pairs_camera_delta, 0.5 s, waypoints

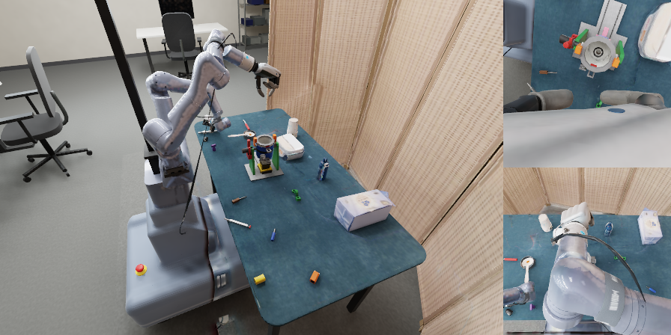R 67 -323 1062, -11 79 60, 83 -26 50, 28, tips -8 108 110, -24 134 134, -28 82 82, -48 88 81, -64 89 70. L -283 -245 1631, -27 78 56, -25 -62 74, 14, tips -17 110 101, -2 124 133, 8 89 66, 27 85 67, 45 85 61. Camera 873, -1 -76 -65

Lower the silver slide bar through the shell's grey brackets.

R: position x=+0 y=+1 z=+0 rotation rx=-0.1 ry=+0.0 rz=+0.0 grip=+7 thumb thumb_x=+0 thumb_y=+0 thumb_z=-1 index index_x=+0 index_y=-1 index_z=+0 | L: position x=+1 y=-22 z=-17 rotation rx=+0.0 ry=+0.1 rz=-0.1 grip=-14 thumb thumb_x=+0 thumb_y=+0 thumb_z=+1 index index_x=+0 index_y=+1 index_z=+0 ring ring_x=+0 ring_y=+0 ring_z=+0
